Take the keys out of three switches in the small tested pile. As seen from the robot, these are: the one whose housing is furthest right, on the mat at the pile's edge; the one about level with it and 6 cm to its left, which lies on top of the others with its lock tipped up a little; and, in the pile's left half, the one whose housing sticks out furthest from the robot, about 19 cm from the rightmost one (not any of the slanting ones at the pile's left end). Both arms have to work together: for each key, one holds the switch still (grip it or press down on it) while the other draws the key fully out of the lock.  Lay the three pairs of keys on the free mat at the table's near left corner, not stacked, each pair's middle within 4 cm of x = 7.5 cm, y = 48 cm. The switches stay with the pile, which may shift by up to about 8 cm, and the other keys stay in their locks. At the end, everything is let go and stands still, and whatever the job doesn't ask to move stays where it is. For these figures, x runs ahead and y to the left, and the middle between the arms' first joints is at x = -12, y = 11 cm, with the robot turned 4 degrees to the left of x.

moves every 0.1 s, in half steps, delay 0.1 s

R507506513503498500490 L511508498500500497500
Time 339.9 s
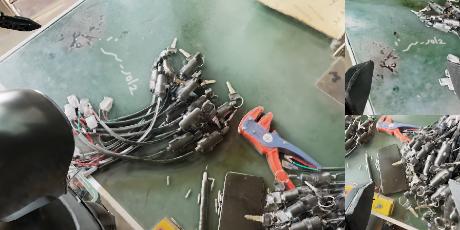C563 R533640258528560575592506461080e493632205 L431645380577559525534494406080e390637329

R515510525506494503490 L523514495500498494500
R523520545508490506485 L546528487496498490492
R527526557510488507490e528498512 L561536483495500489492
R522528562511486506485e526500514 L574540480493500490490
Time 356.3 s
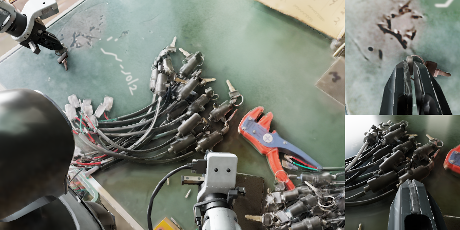C563 R514670317496537593600508501000e510657229 L432683386554583515552480417006e398635337

L500500500499502499507
L499504499
hold
hold
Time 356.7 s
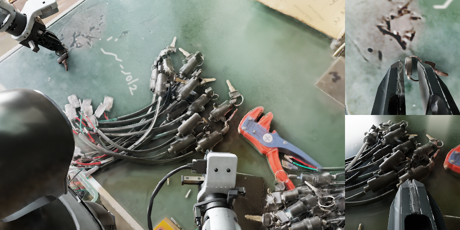C563 R514670317496537593600508501000e510657229 L432683386555582514552479417015e398635337

L499488499
L496476498
L500456500504498493500
L508442500508496485500
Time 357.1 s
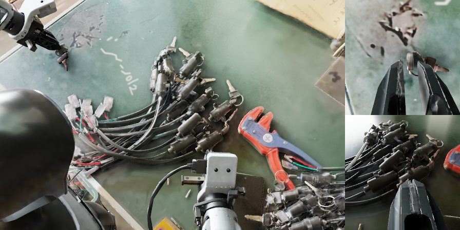C563 R514670317496537593600508501000e510657229 L431681386553583514552481417015e398634336

L527434502512494475500
L545428507516494471500
L571436502517492468500
L581452493511490471500
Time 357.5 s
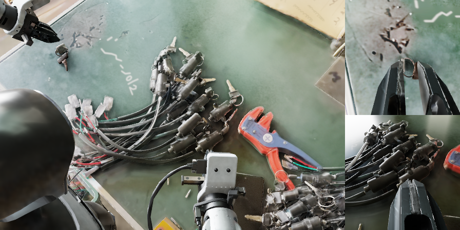C563 R514670317496537593600508501000e510657229 L432674386559578520554481418015e395631334

L584470484505488476500
L581480478501490480500
L579490476496492484508
L577496471493494487508
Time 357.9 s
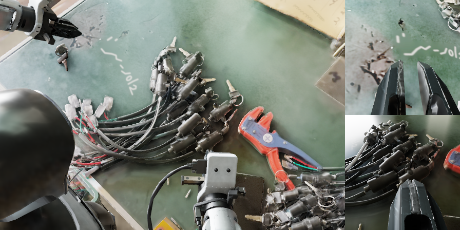C563 R514670317496537593600508501000e510657229 L447668385568566530557478421016e396637334

L579502467490496490510
L580504463490498490506
L555506471492500494500
L555508468492504494506
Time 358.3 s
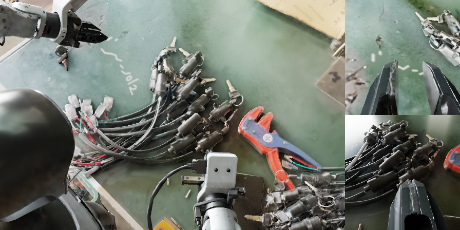C563 R514670317496537593600508501000e510657229 L461666382572562531558472423026e400642337

L563504468492506494506
L572500465490506490500
L571504461489508494506e546530517
L573504458489510494506e553532516
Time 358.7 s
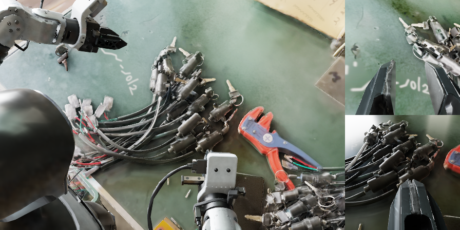C563 R514670317496537593600508501000e510657229 L471666378574560529556468423032e406646339

L581502454487512493500
L550506469492508497500
L552506465493510501506
L559504458496510501506
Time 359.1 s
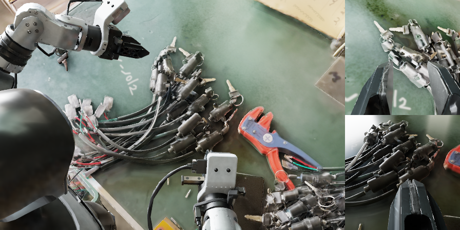C563 R514670317496537593600508501000e510657229 L482667373577559523552463423038e414650342

L577502444494514500500
L574506441497512503500
L575504440500512506500
L570506440501512507500e569520498
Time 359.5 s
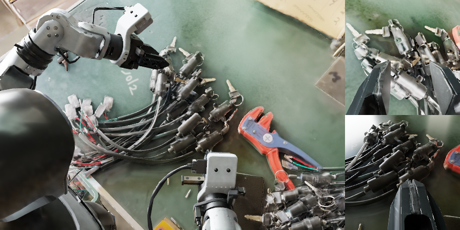C563 R514670317496537593600508501000e510657229 L493668366577561519549464421042e423653343

L568508438503512509500e572518492
L567508437505512511500
L566506438510510513500
L545504452505510509500
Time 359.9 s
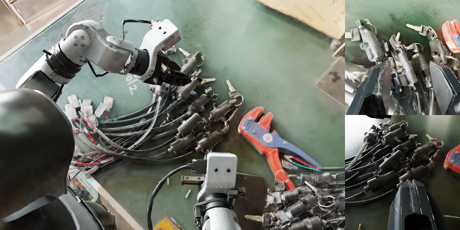C563 R514670317496537593600508501000e510657229 L505669358574565518547469418042e434655342

L547506450505510509500
L554504446507510510500e564502478
L566504436508512512500e577502471
L544504456508508509500
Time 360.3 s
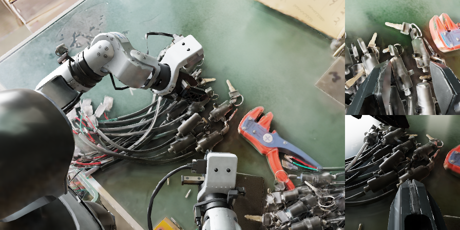C563 R514670317496537593600508501000e510657229 L513671349570569516545474415042e443655340

L534502468511504509500
L534500463510506507500
L538498459510508507500
L531498466508508506500
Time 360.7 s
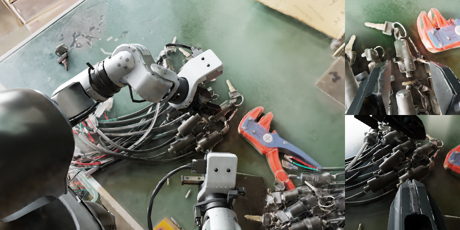C563 R514670317496537593600508501000e510657229 L519672344567572517545479413042e451655336

L528496468507508504500
L522494474504506502500e528498480
L519492477504506502500e526498481
L519490479506506500500
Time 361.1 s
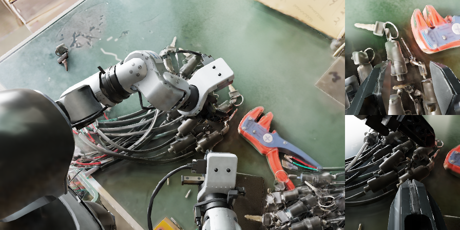C563 R514670317496537593600508501000e510657229 L522674341563575519545484412042e455654334

L519492482507506502500
L522490477506506500500
L522490474506508500500
L518490475504508499500
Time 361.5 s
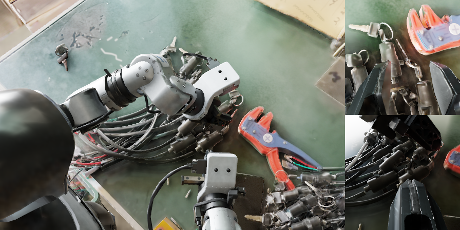C563 R514670317496537593600508501000e510657229 L524674340562576520545486412042e458653332

L513488482504506499500
L512488483503506497500
L512486483503506497500
L512486483502508496500
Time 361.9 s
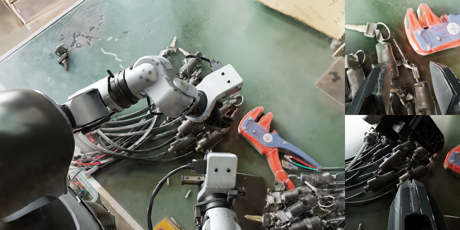C563 R514670317496537593600508501000e510657229 L524675339561577520545487412042e459653331

L510486485504506496500
L508490485502506496500
L503492492
L502496496
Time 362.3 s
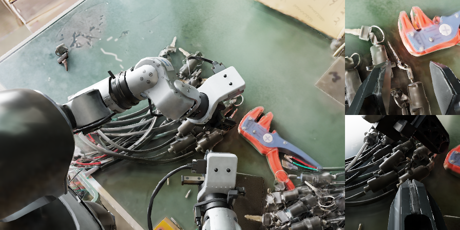C563 R514670317496537593600508501000e510657229 L526673337562576519543487411042e459653331

hold
hold
L499508496498498504477
L495516491497496506477
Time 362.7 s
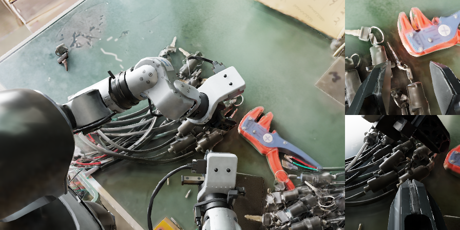C563 R514670317496537593600508501000e510657230 L526673337563575520543488410038e459653331

R498506513 L492526488493490513486
R494512525 L491534484490488515500
R492520538 L490538490487482521500
R492530538 L493538493485480522500
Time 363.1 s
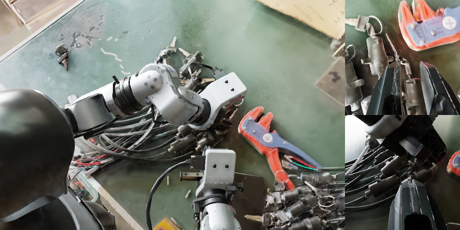C563 R513670320495536593600509502000e510658232 L525677335556580521548489413020e461653329

R495534530 L494534497485482522500
R497534520 L497526497487484518500
R497526511 L497520497490490512500e515496483
R497520508 L497516497493492510500e510500485
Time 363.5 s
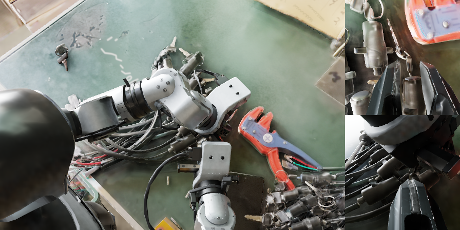C563 R513676324496538592600509501000e509661236 L524682334545587520558489419020e463652327

R498518504 L497510503498494504500
R497522503 L497506508
R496522501 L500502506
R496522501 L500502503
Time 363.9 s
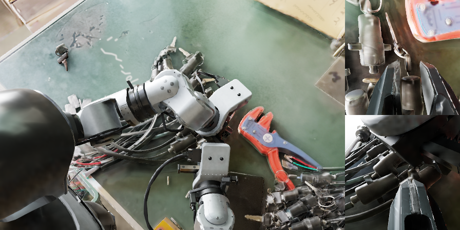C563 R513678325496537593600508501000e508662236 L524683334542589519560489421020e465652325

R496522498
R497522497
R496520496494500503500 L499502501500500500480
R496520496494500503500 L499502501500500500480
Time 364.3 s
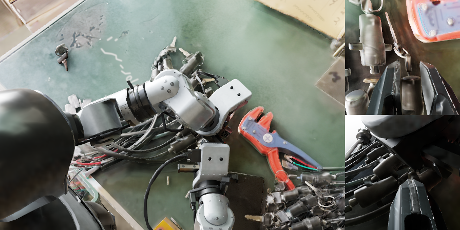C563 R513678326496534594600508502000e508663237 L524683334542589519560489421015e465652325

R497520494494502503500 L499500501501500501492
R497520494493500501500
R497520494493500501500
R496516496493500501500
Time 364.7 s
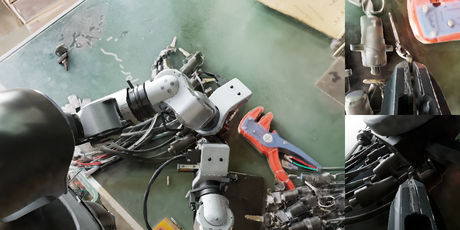C563 R513678326496533594600508501000e507663236 L524683334542589520560489421005e465652325

R499514496 L501502501
R499514496 L506502503
R499514496 L507502507
R499514496 L510502510
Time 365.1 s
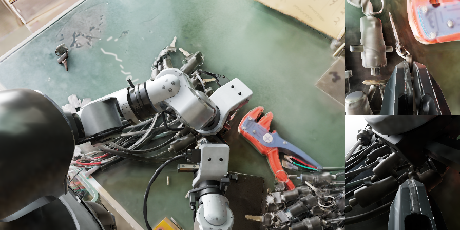C563 R513678326496533594600508501000e507663237 L525683334541589520560490421005e465651325

R496514496 L511502512
R496514496 L511502512
R497514494 L514494515503498494496
R497514494 L514486517506498492497
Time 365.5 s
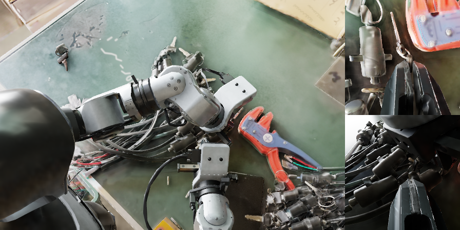C563 R513678326496533594600508501000e507663237 L526683336542589519559489420004e466648326

R496504496 L514466517509502489497
R496496496 L514450517512504486497
R496486496 L510442513509506486497
R499476496 L507440510507506487497
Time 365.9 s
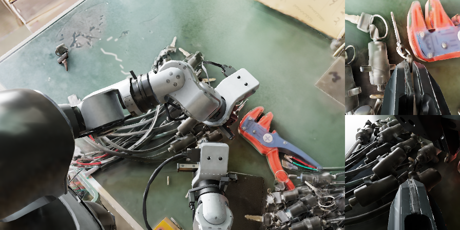C563 R513678326497535594600507500000e508663237 L528678339547585523558491419004e466646327

R502464490 L504446504502506490497
R502456484 L503456503502506493497
R505452482508500500500 L503474500
R505456485510500499500 L501484499
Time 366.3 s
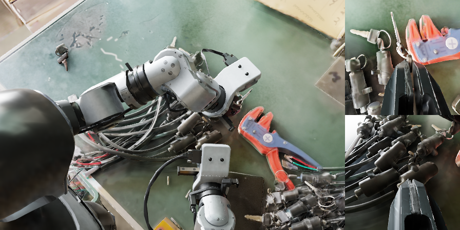C563 R513677322496541591600509500000e509661235 L529671340551583524555491417004e466644328

R506462486510500499500 L501490499
R503464492510498499500 L501492499
R502468496510498499500 L503494500
R503470497510498499500 L504494499
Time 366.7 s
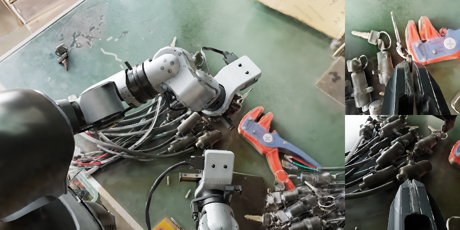C563 R514675319496541591600509500000e509659232 L529670340551583524554491416004e466643328

R503472494510498499500 L503494500
R504470493510500499500 L503496500
R503468494511500498500
R501470501511498498500
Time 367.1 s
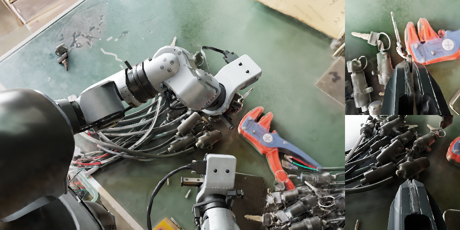C563 R514674317496541591600510500000e509658230 L529669340552582524554490416004e466643329

R501472504510498496500
R501474507509498497500
R503476509509500497500
R501476507509500497500
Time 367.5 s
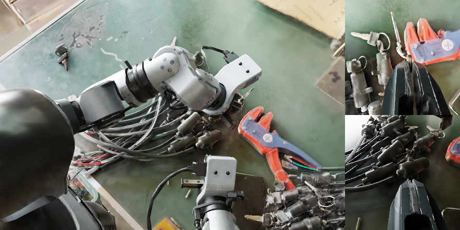C563 R514673316496541591600510500000e509658229 L529669340552582524554490417004e466643329

R501476507509500497500
R501480507509500497500
R501486504507500499500
R501494501
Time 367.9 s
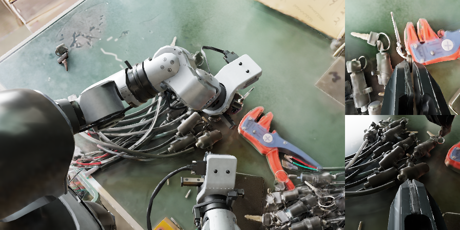C563 R514671317496538592600509501000e509658229 L529669340552582524554490417004e466643329

hold
hold
hold
L490500510499498496497
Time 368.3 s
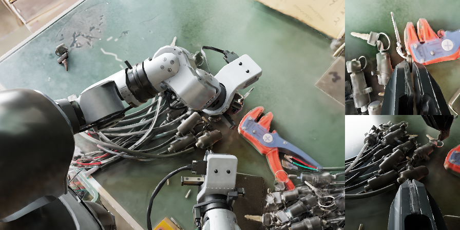C563 R514670317496536593600509501000e509658229 L529669340552582524554490417004e466643329

L481498518497498491497
L465494533495500486497
L455492540492502480497
L446490545492502477497
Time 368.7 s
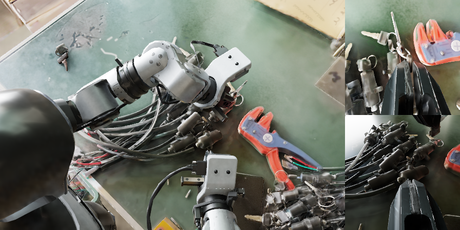C563 R514671317496536593600509501000e509658229 L525669345555580524556486418004e462647331

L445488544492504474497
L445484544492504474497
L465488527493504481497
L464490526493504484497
